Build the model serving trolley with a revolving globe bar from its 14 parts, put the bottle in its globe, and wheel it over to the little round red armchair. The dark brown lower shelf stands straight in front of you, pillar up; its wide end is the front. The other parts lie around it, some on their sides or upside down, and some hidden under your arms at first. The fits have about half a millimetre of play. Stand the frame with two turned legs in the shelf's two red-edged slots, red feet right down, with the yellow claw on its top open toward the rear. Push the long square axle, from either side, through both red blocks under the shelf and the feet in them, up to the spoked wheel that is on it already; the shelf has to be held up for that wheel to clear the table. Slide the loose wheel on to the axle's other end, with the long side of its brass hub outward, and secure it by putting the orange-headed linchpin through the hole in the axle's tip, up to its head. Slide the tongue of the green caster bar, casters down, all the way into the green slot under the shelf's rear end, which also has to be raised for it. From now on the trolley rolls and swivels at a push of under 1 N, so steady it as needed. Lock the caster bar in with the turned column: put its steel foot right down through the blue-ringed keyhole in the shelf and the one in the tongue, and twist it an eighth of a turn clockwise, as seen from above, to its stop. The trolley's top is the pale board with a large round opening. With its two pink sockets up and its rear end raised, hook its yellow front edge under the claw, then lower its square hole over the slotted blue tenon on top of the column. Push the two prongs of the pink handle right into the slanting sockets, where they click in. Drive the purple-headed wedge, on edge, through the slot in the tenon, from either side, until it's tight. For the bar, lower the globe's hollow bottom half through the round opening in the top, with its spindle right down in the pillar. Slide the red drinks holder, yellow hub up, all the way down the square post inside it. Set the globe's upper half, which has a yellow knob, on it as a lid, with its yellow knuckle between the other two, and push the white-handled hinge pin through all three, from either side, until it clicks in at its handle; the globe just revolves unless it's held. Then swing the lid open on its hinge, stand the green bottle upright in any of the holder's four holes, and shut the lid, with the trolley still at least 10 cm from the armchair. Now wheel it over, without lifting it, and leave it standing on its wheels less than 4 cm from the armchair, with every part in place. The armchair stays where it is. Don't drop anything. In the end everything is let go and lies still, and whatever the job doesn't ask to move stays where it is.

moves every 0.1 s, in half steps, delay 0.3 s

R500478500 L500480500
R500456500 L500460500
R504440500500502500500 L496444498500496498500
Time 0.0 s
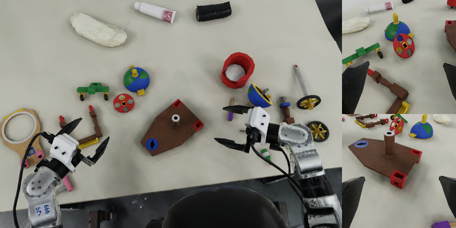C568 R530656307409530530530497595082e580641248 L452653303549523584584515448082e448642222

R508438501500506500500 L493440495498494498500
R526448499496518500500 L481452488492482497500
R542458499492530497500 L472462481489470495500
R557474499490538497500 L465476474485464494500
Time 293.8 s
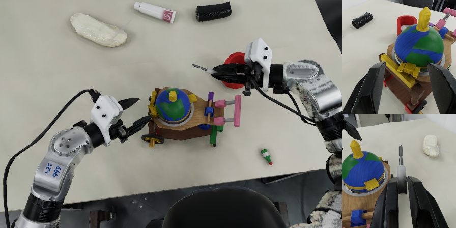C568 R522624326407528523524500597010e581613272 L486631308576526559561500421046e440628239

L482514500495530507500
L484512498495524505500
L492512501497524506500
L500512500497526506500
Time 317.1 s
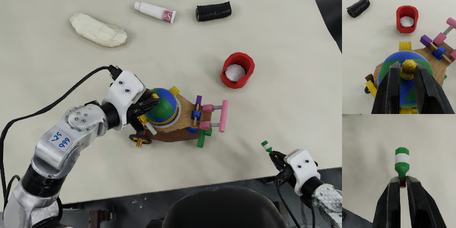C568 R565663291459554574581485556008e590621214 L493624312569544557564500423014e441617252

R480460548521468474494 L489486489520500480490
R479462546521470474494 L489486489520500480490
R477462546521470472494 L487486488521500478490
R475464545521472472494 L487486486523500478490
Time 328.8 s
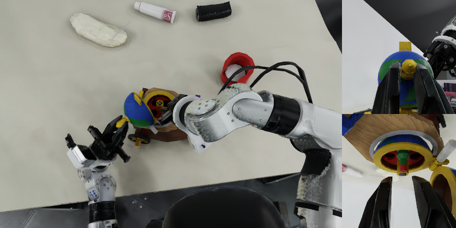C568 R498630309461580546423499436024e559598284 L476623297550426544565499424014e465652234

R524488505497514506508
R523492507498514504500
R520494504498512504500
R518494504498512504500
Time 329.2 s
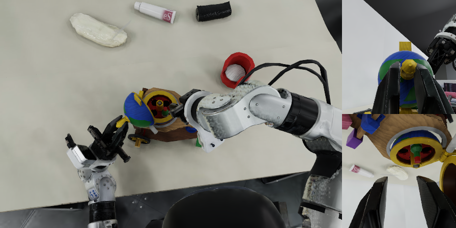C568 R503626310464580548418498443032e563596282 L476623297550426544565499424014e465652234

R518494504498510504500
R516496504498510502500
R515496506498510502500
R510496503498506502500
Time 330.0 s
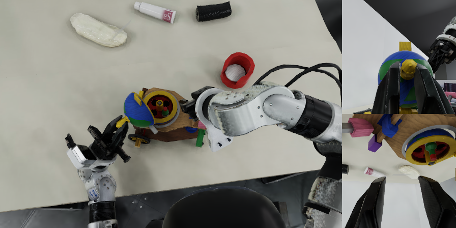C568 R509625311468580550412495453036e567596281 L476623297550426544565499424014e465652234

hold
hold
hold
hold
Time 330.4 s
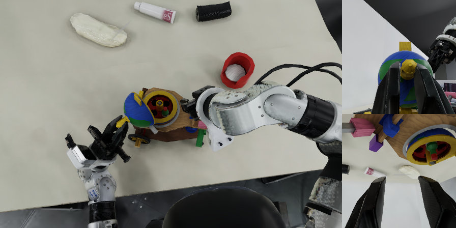C568 R510625311468581550412495453036e568595280 L476623297550426544565499424014e465652234

hold
R515498492498516504500 L502496502495500505490
R532498486493532505500 L505494505493500511490
R541500481491540507500 L509492505488500517490
R539500478491542509500 L511492505486500516490
R539502478491542507500e522482480 L515492508484502520490
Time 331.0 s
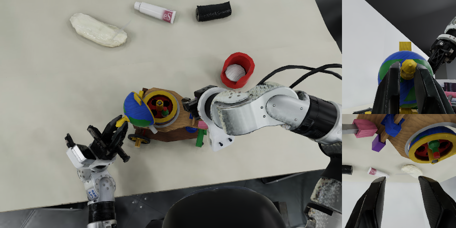C568 R511625311471581551409493459036e569594279 L476623298551427545565498424014e464652234

R539504478491542507500e520476480 L515492510483502522490
R543516479487544507500 L515492510481500524490
R543526477485544506500 L515494512481500524490
R543526477487544507500 L517494512479500526490
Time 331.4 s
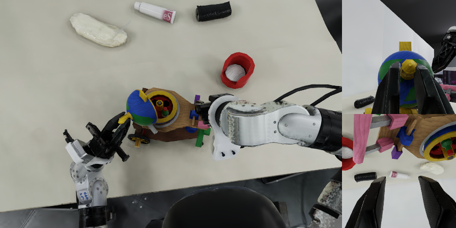C568 R519623308480581555402488483036e573593277 L478621299559438551565499424014e460650231

R543526479489542505500e512490487 L516496514477500526490
R528520487494528503500e508482487 L516496514477500527490
R513514493496514502500 L515498514476498529490
R504512496 L514500516474498529490
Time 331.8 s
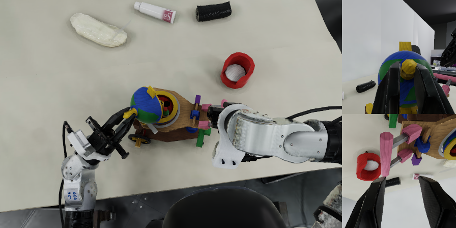C568 R526626304491585553402483511036e576591274 L481620302568454557564499423014e453646230

R502508498 L514498516475498527490
R502504500e499482494 L514500518475498527490
R502504500e497478492 L514502518475498527490
R504506500 L512506518474498529490
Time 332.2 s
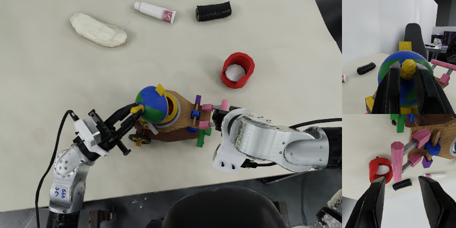C568 R529628302495586551404482520036e577589273 L484620304575476562564500423014e446640231

R502510498 L510508515472498529490
L510510515473498527490
R498496502 L508510517473496527490
R498496502e497480492 L506512517475496527490
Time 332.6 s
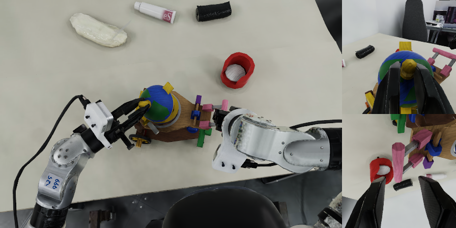C568 R529629302496586551404483520036e577587272 L488620307578500563563501422014e441632236

Re497478492 L504514515475496527490
R502504500 L502514516475496525490
R504506500 L500516516475496523490
L498516516477494522490
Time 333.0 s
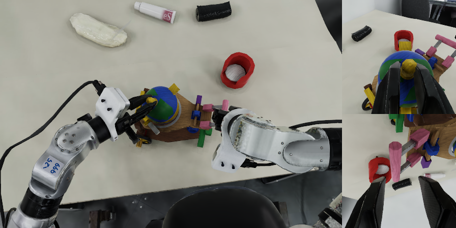C568 R528628303495585552404482519036e577586271 L491621309576521561562501422014e439625242

L496516514479494522490
L496514514480494520490
Re497484492 L496514514480494518490
Re497484492 L494512513482494514490
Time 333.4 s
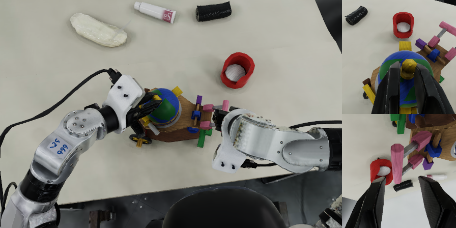C568 R529629302496586551404483520036e576584271 L494624311571543556561501421014e441617251

L495510511486494515490
R502504498 L491506511491494509490
L491502509496494504490
L489498507
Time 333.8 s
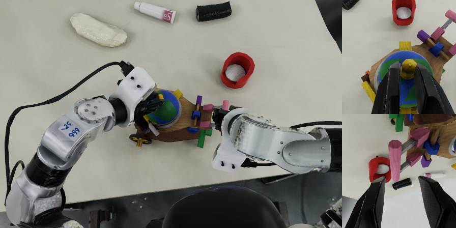C568 R529628303495586551404483520036e576583270 L496626312565556551561501421014e444613257

L489498507
L489498507498496498525
L489498507498494498525
L491496507500496498519
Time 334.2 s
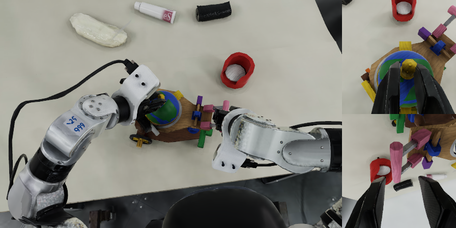C568 R529628302496586551404483521036e576583270 L496626312563559550561501421014e445612259

L495492505
L498492504
L500492502
L500496502
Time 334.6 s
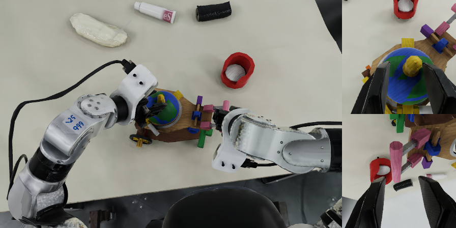C568 R529628302495586551404483520036e576582270 L495627312562560550563499422036e445612259

L489488493
L480480484
L475474475
L481476472
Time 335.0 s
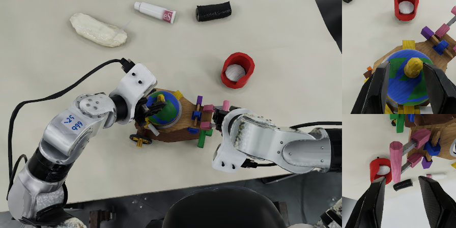C568 R529628302495586551404483520036e576582270 L495626313563559551563500422036e444611258

L485480476
L488486481
L490490483
Re496488496 L492490485
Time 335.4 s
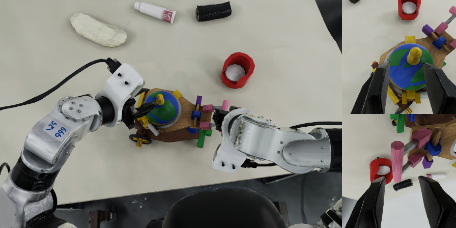C568 R529628302495586551404483520036e576582270 L489622310562559552564501423036e442609255

Re497486494 L493492487
R502504498 L493494487
R502506498 L493492487
L493492489e492484485
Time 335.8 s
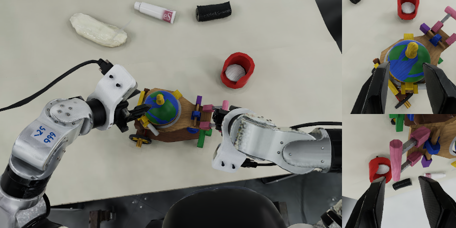C568 R529628303495585552404482520036e576582269 L487619308562559552564501423036e440607253

L497496492e495486487
L501502494
L504506496
L502504498
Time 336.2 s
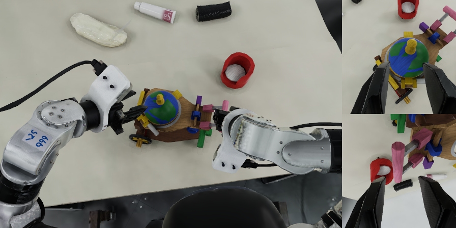C568 R529628302496586551404483521036e576581269 L485617306562559552564501423036e439605251

L502506496
L502506496
L502504498
L500504500
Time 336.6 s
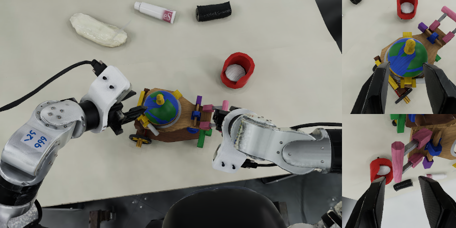C568 R529628302495586551404483520036e576581269 L486617306562559552563501423036e439604250

hold
hold
hold
R501514506500498502500
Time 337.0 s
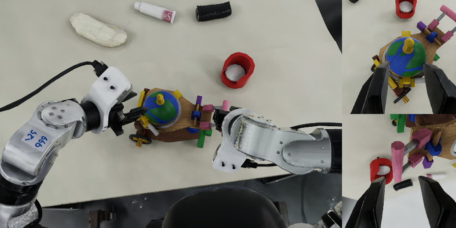C568 R529628302495586551404483520036e576581269 L486618306563559551563500422036e439604250

R503524510501498506500
R507526513501498506500
R503520512
R501516510
R499516510
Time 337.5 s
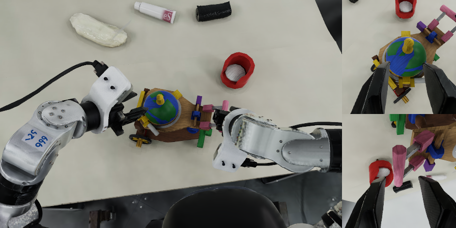C568 R529631303493586551404481520036e576582269 L486618306563559551563500422036e439605250

R499514510
R499514512
R497514512
R497510510
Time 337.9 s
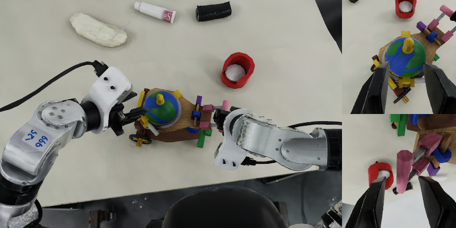C568 R530634305492586551404480519036e577583269 L486618306563559551563500422036e439605250

R499504506502500500494
R500502504502500500494
hold
hold
